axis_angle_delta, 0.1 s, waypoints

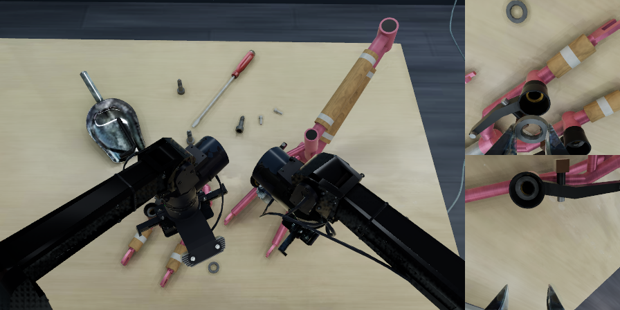R 253 -160 171, 25 -23 -94, 69 -63 34, 29. L 259 81 120, 1 2 -100, -45 89 1, 23. Camera -11 -6 849, 50 0 -86, 0 -100 0

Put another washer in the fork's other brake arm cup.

right position: 0.0 0.0 0.0; rotation: 0.00 0.03 -1.00 0.1; gripper: 2.8
left position: 1.5 0.3 0.3; rotation: 0.05 0.08 -1.00 11.0; gripper: 1.0
